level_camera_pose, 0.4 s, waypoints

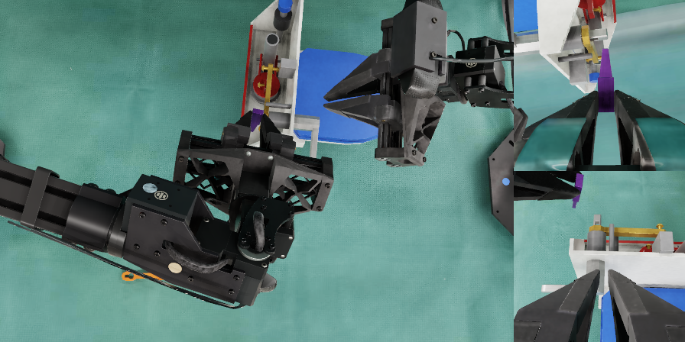R 111 551 190, -78 62 7, 9 0 100, 2. L 23 553 165, 5 68 73, -98 -10 16, 11. Camera 801, 4 98 20, 100 -4 0
R528638298422562507509500600002 L506638291505568573402490516011

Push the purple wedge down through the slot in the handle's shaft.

L507636294507551585400500508000
